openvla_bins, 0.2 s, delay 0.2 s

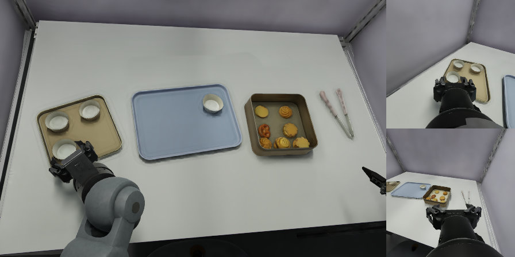R 451 79 649, -34 -48 81, 94 -25 24, 102. L -331 57 690, -64 -27 72, 70 -60 39, 63. Camera 718, 15 -41 -90

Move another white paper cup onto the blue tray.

128 128 128 128 128 128 255 127 128 127 128 128 128 136
